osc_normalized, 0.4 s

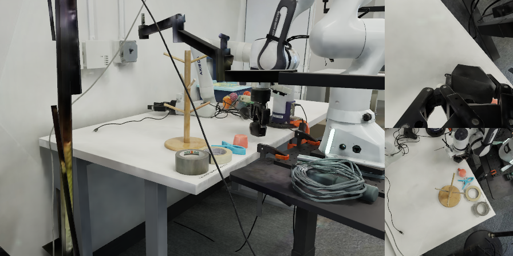R 363 -73 43, -3 1 -100, -85 53 3, 60. Camera -438 1035 391, 71 -66 -25, -68 -73 1

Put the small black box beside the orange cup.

[0.000, 0.001, -0.054, -0.002, -0.002, -0.001, 0.54]
